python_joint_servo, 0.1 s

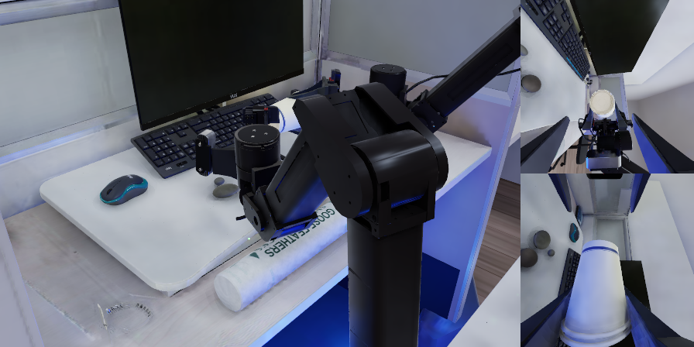R joints 23 102 52 52 -21 -90, 452 -48 160, 73 69 0, 0 0 100, 65. L joints -19 95 44 54 26 -88, 419 69 161, 69 -72 2, -1 1 100, 85. Camera -117 614 516, 62 -62 -49, -71 -70 0
right.servo_j([0.399, 1.777, 0.910, 0.907, -0.365, -1.579])
right.gripper.move(0.065)
left.servo_j([-0.338, 1.653, 0.773, 0.936, 0.456, -1.540])
left.gripper.move(0.085)

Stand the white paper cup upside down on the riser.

right.gripper.move(0.062)
left.servo_j([-0.360, 1.701, 0.829, 0.927, 0.434, -1.539])
left.gripper.move(0.080)
